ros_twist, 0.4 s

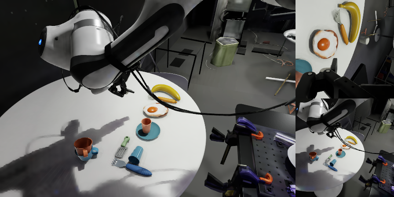R 615 -69 185, -39 -69 -61, -29 -54 79, 88. Camera 390 455 533, 27 -75 -60, -94 -33 0

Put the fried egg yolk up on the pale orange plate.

twist: {linear: {x: 0.001, y: -0.001, z: -0.001}, angular: {x: 0.00, y: 0.00, z: 0.00}}
gripper: {position: 0.088}
